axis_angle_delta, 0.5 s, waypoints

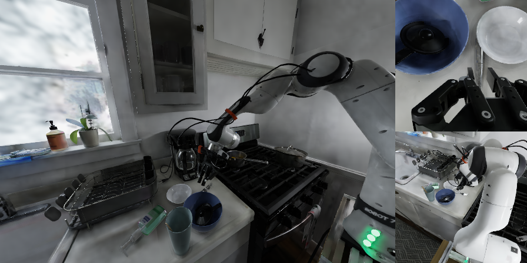R 508 395 83, -12 55 -82, 98 21 -1, 28. Camera 48 671 495, 85 -48 -22, -50 -87 -3

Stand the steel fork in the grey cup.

position: 1.4 -0.7 -3.1; rotation: -0.92 -0.18 -0.36 7.2; gripper: 2.8
